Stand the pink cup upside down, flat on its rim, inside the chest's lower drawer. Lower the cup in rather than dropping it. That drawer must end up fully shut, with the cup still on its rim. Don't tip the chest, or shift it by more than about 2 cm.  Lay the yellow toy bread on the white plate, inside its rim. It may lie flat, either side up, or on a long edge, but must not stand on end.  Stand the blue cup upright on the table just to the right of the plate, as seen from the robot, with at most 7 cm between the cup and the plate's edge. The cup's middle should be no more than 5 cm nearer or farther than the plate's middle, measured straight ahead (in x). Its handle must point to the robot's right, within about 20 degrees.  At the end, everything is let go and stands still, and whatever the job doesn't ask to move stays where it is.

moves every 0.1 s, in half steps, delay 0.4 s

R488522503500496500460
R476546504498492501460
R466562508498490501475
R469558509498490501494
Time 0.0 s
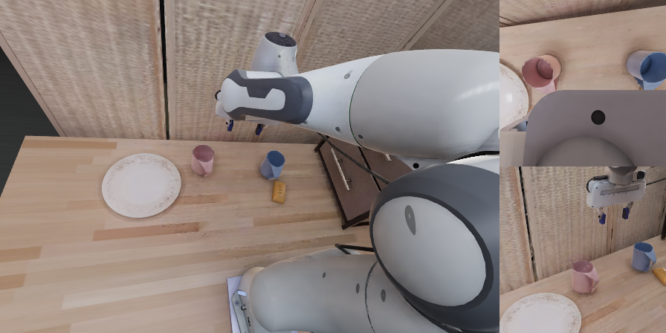C555 R531634368499600504600500505080e560530263

R470548511500490500500
R469550509498490501500
R467554510497490499500
R467552510497492499500
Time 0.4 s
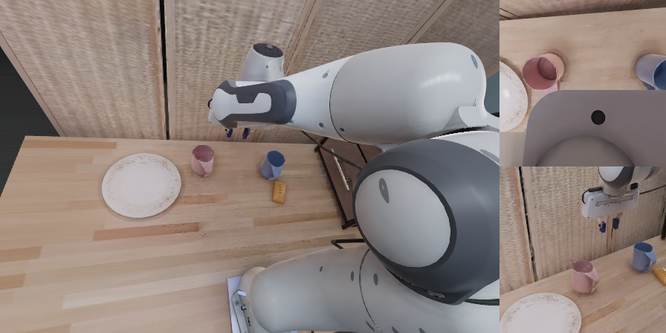C555 R526644369499600503599500511041e557531270

R480528509
R483524507500496500500
R485526506500494500500
R481536506500492500500
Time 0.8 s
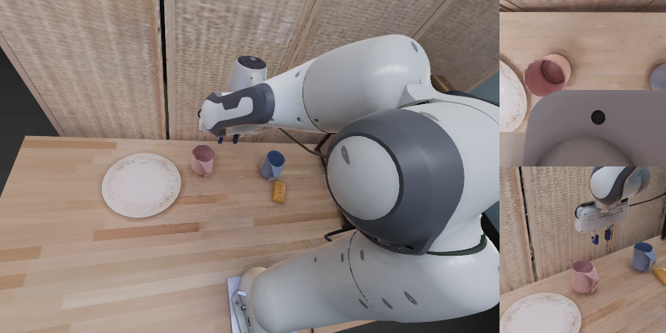C555 R520655370500600501598500518041e553533279

R487522506
R495512504
R494512502500498500500
R494520502
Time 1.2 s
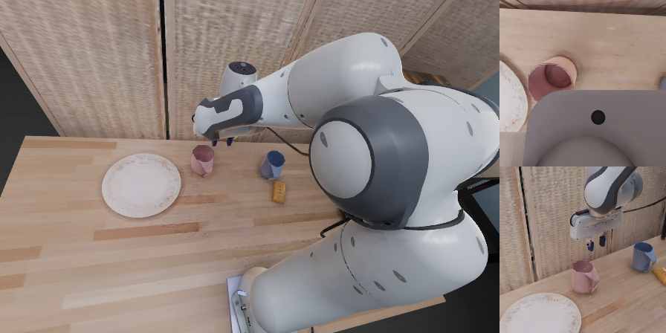C555 R516661371500600500598500522041e551535284

R493518505500496500500
R495512504
R494512502
R494514502500498500500
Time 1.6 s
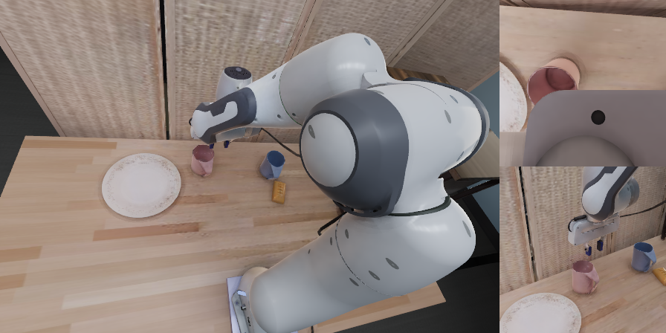C555 R514665372499600500597501524041e550536288

R494512502
R497504503
hold
hold
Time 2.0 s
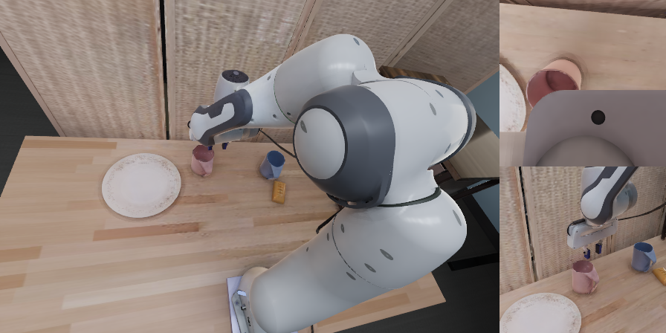C555 R513667372499600500597501525041e549538290

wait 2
R496516502
R492532501
R492542501
R494534502
R499516503
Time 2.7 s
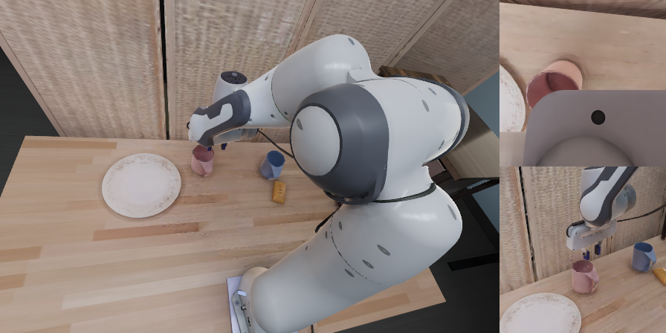C555 R513669372499600500597501526041e548538292

R501514502
R501516502
R501520502
R499512503
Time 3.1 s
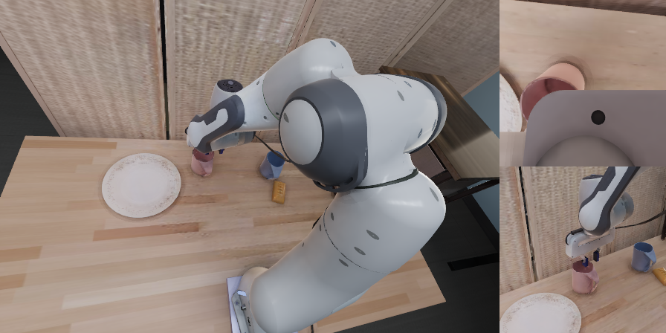C555 R512675372499600500597501526041e546541296

R501510502
R501512502
R500518500
R498514501
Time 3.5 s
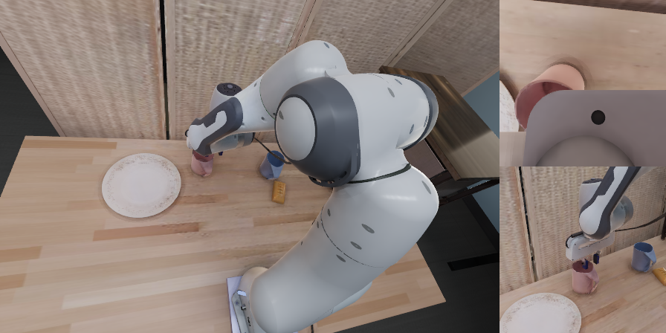C555 R512678372499600500597501526041e545542298

R499504503
hold
hold
hold
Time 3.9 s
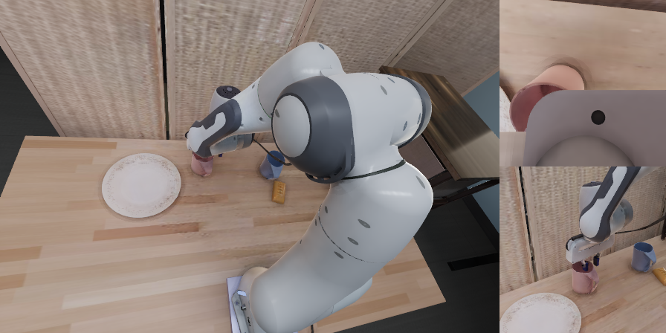C555 R512681372499600500597501526041e545543300

hold
R500500500499498498460
R500500500499498498460
R500500500500500500475
R500500500500500500495
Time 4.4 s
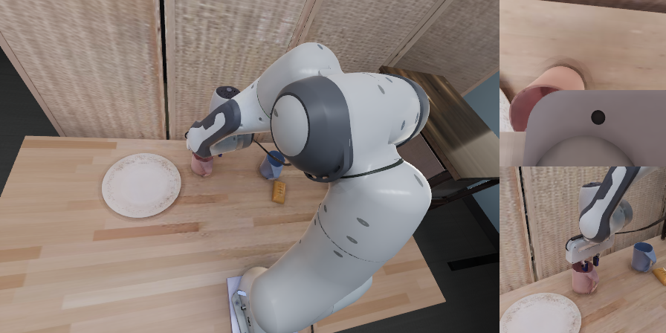C555 R512681373499600500597501526041e545544300

hold
hold
hold
hold
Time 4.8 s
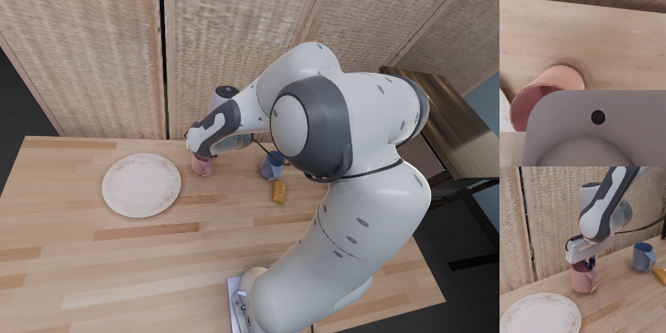C555 R512681373500600500596500526004e545543300

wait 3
R502478499500512500496
R501456497500522500496
R507454495500530500496
R509472490500534500496
R514494487500536500496
R514494487502536499496
R516490487502536499496
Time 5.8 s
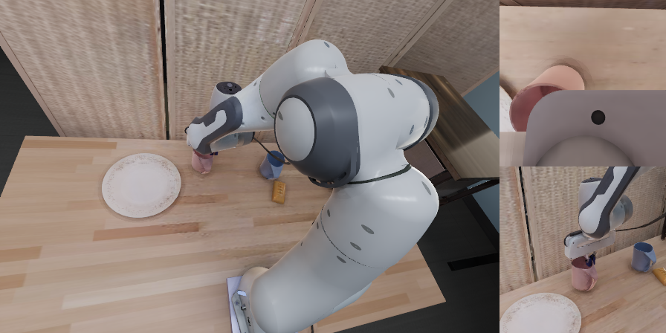C555 R512676372500600500599500516004e545542297

R517494484502536499496
R521500482501538502496
R521500482501538502496
R523498482501536502496
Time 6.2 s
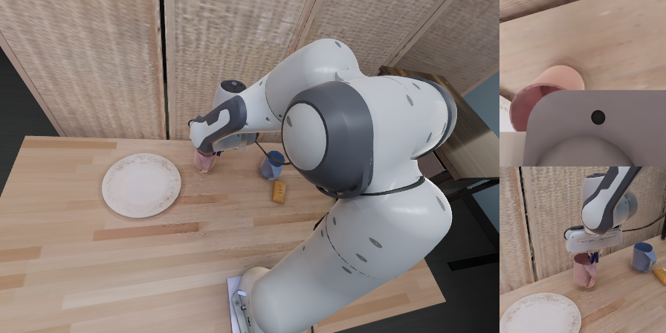C555 R515674370500600499599500489004e547539293

R521498482502536499496
R522500480502538499496
R522498480500536500496
R524496481500536500496
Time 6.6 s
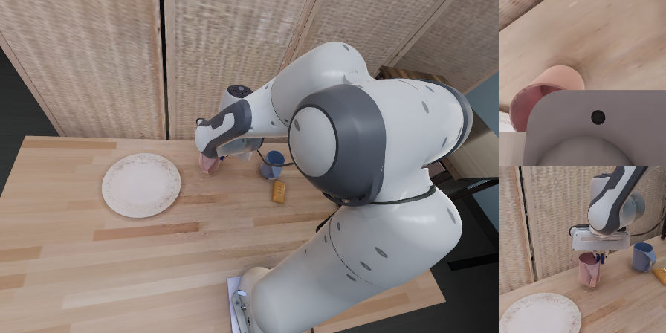C555 R519674366500600499593500462004e548538290

R523494483500536500496
R521496482502536499496
R519496483502536499496
R521498482502536499496
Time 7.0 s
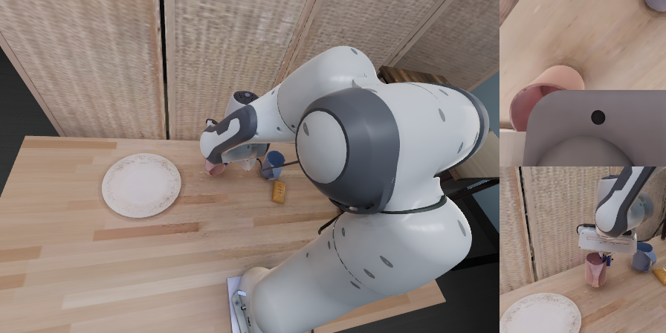C555 R524674362500600499579500438004e549536288

R521498484502536499496
R518500486503536501496
R514502487500538500496
R510508489500538500497
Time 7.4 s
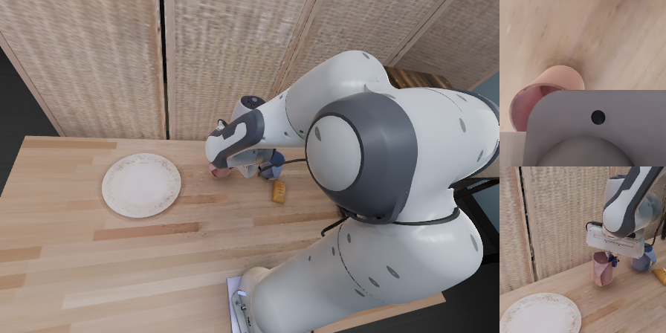C555 R528674359500600499559499419004e551535285

R508512492500536500497
R503518497503524501497
R503518501502510499497
R501516502500506500496
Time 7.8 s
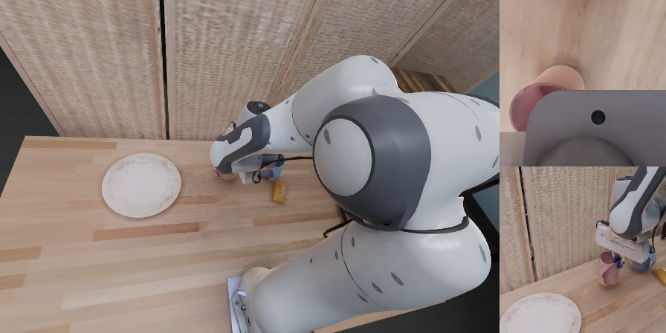C555 R532675356500600500535499406004e552534283

R499514503
R500514504501506502497
R499514503503506501496
R499510503
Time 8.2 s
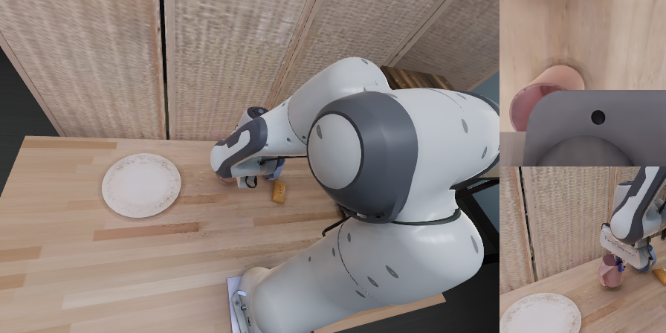C555 R533678355500600500521500402004e551535285

hold
hold
hold
hold
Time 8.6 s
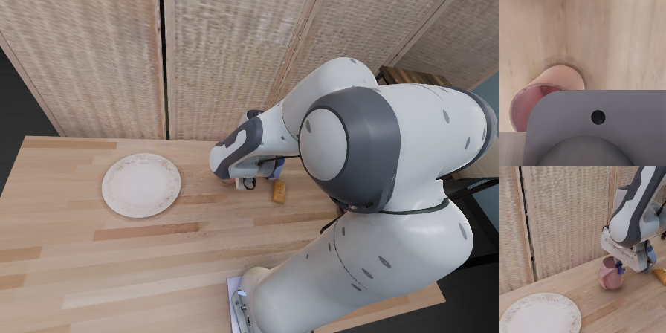C555 R533681355500600500517500402004e550536288

R500498500500502500531
R500496500500500500530
R500492500500500500521
R500486500
R504448498496496500500
R507412497495492498500
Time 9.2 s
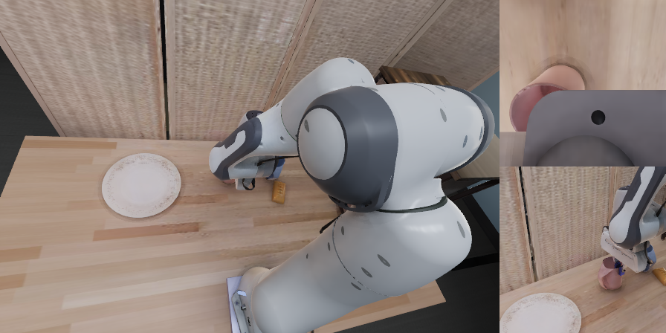C555 R532681355500600501517501401021e550536288

R530414494487482495500
R550448489480472493500
R567484495477468492500
R569486499480470493500
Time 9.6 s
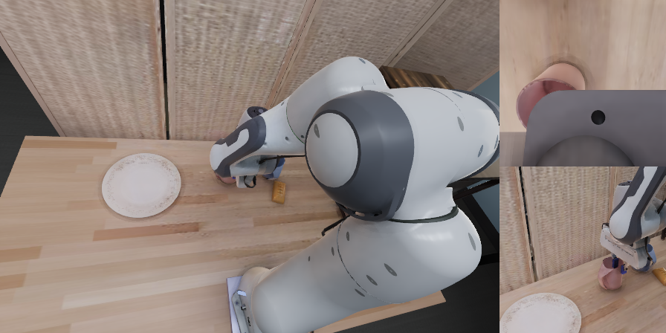C555 R532675355500600499519500402033e552535284

R572486491481470491500
R572490491483470490500
R573490492484472489500
R573494492484472487500
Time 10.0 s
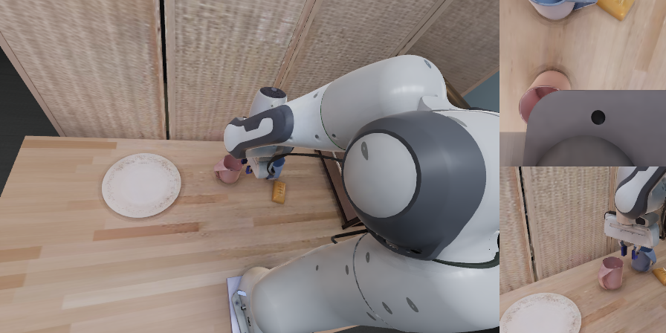C555 R542665354505599487537486408033e558532276

R574496494486472487500
R574496494486472487500
R574496494486472487500
R575496492487474484500
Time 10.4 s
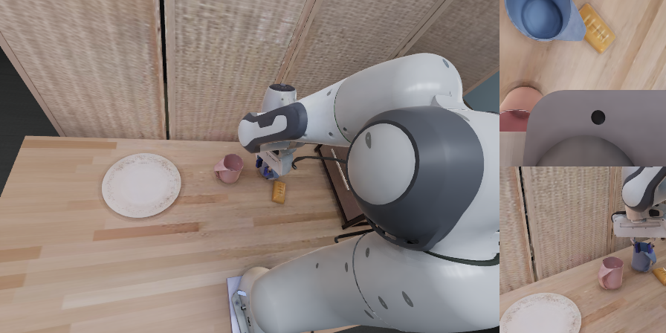C555 R557663352516596477555472421033e560532276

R574498494488472483500
R573496492489472485500
R575496492489472485500
R575496492490472482500
